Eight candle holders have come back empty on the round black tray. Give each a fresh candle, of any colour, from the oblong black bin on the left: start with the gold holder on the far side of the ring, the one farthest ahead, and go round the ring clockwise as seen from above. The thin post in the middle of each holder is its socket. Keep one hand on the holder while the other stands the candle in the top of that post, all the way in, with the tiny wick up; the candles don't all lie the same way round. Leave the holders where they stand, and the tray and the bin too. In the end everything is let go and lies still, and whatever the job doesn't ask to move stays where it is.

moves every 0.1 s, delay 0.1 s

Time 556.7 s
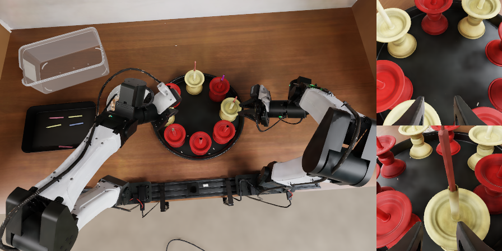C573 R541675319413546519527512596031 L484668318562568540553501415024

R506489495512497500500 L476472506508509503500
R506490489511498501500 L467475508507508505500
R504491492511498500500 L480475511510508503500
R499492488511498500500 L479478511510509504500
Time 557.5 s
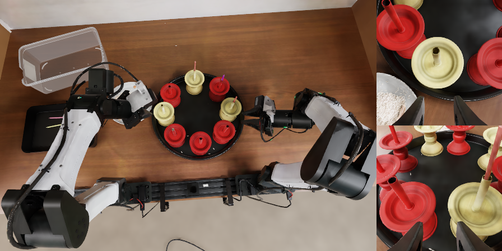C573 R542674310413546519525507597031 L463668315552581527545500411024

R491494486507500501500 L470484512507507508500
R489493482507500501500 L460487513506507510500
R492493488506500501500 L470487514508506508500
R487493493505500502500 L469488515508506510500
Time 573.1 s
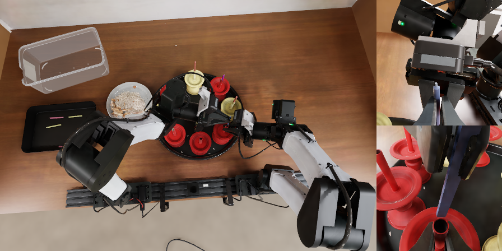C573 R526678302412543521524502597010 L529659304598511482484483403003

L501514499495500503498
L501512499496500503498
L501512499496500503498
L501512500496500503498
L501512500496500502498
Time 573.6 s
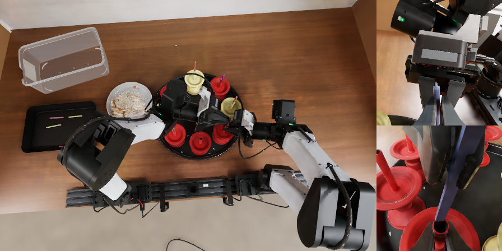C573 R526678302412543521524502597010 L529660304598512481484482403003

L501509500497500502498
L500505500
L500503499
hold
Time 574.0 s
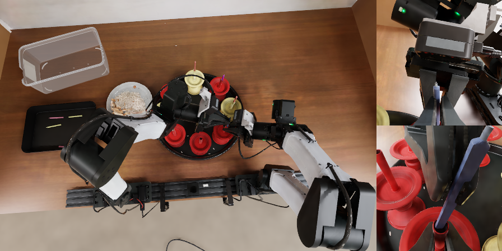C573 R526678302412543521524502597010 L529663304597513481484479404003

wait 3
L500501500
L499502500
L499503500498500501498
L499503500497500501498
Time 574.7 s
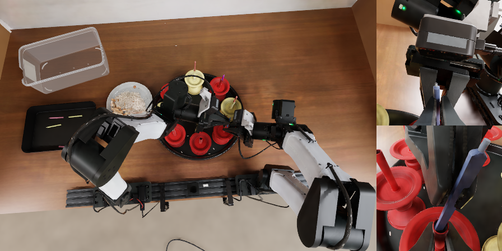C573 R526678302412543521524502597010 L529663304597513481484478404003

L499504499503501500498
L499504497509503500498
L499505494515504498498
L499503493520506497498
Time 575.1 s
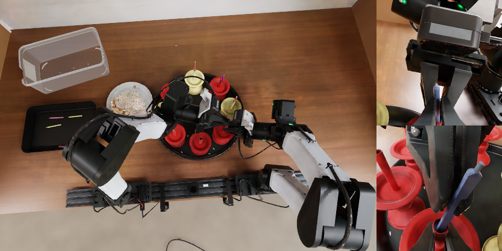C573 R526678302412543521524502597010 L529665304597515481485479403003

L498504494516505497498
L499504496511504497498
L499504497506503498498
L499503497503502499498
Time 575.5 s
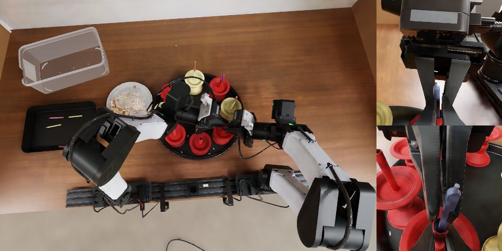C573 R526678302412543521524501597010 L529667303597517480482490402003

L499501498503502499498
L499499498503502498498
L499499498503502498498
L499499498502502499498
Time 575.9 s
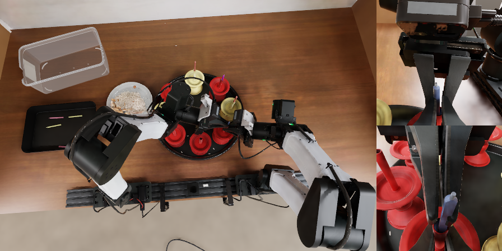C573 R526678302412543521524501597010 L529668303596517480481491402003

L499499498503501499498
L499498498502501499498
L499498498
L499498498
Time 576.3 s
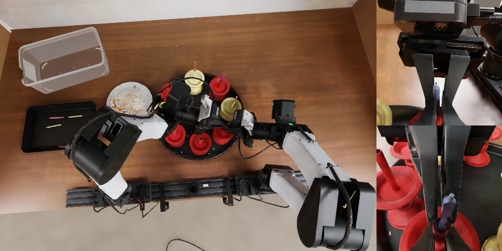C573 R526678302412543521524501597010 L529668303596517480481493402003

L499499498
hold
hold
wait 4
L500499499500500500514
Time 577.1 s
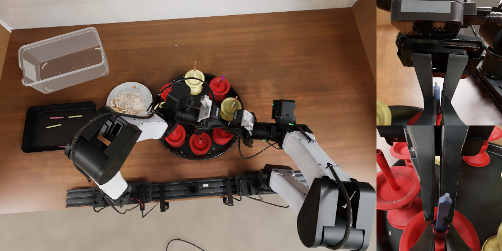C573 R526678302412543521524501597010 L529668302596517479480493402003

L500499500500500500511
L500498500500500499507
L501497501
L501498501
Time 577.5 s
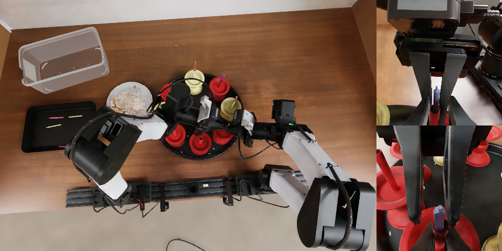C573 R526678302412543521524502597010 L529668302596517479480493402014

hold
R500500499500500500509 L490488503497498500500
L480478506495495501500
L478475506495495500500
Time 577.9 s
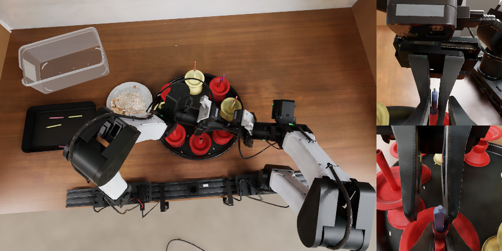C573 R527678302412543521524502597010 L528666301596517479480492402014

R500500500501500500514 L474477510492490500500
L470485509486486502500
R501497498501499500514 L465492510480483504500
R503495497501499501508 L464496514479481504500
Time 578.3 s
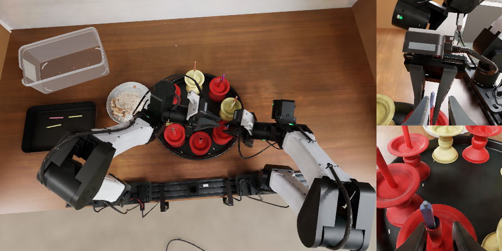C573 R527678302413545521525503597025 L519658302598514486489485402014

R510486499503500501500 L463503516478479504510
R516477503507500501500 L462508516478478504510
R514464512511502501500 L461510516478478504506
R509457519515504500500 L461510517479478504500
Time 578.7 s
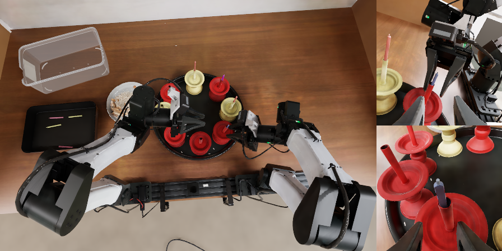C573 R531677299414547520529512595031 L507657303599515502507466406023

R503451522513507501500 L461509517480478503500
R499450521507511502500 L461509517480478503500
R497451520501513503500 L461509517480478503500
R496452520498514504500 L461509518481479503500
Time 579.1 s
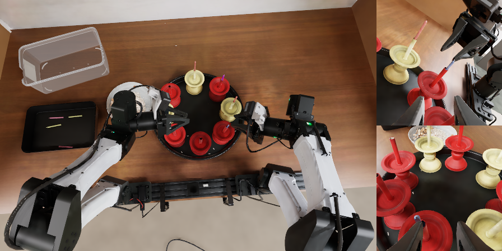C573 R532663305417545534537498593031 L494658306596520518527447420024

R491458518497514504500 L461509518482479503500
R486464515497514504500 L460509518483479503500
R475475507495513503500 L460507519484480503500
R469484503495514503500 L460504520486480503500
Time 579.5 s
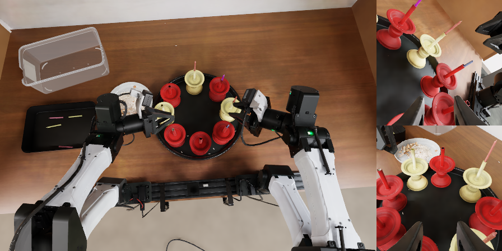C573 R528652310421544543546496589031 L482662308590528532542430442024

R467491497495515503500 L460500523487480504500
R470500493493517502500 L459497523489480504500
R476508487492519501500 L458497524489481505500
R481507486494520500500 L458498523488481505500
